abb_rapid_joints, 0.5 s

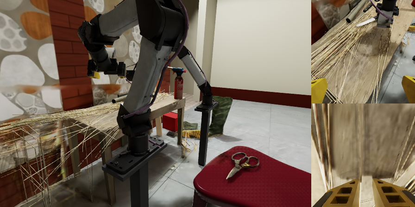R joints 27 126 93 -57 0 -82, 367 -140 21, 0 0 -100, 95 33 0, 16. L joints -9 64 53 -38 36 32, 275 191 222, 45 -66 -60, -82 -57 1, 94. Camera -296 668 288, 55 -80 -25, -82 -57 0
T_ROB_R: MoveAbsJ [27.4,125.5,93.2,-57.5,-0.1,-81.5], vmax, fine, tool0;
T_ROB_R: g_MoveTo 16.0;
T_ROB_L: MoveAbsJ [-8.6,63.6,53.3,-37.8,35.6,32.3], vmax, fine, tool0;
T_ROB_L: g_MoveTo 93.7;

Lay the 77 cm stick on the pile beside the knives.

T_ROB_R: MoveAbsJ [27.5,124.2,94.5,-60.2,-0.1,-81.5], vmax, fine, tool0;
T_ROB_R: g_MoveTo 20.6;
T_ROB_L: g_MoveTo 94.4;
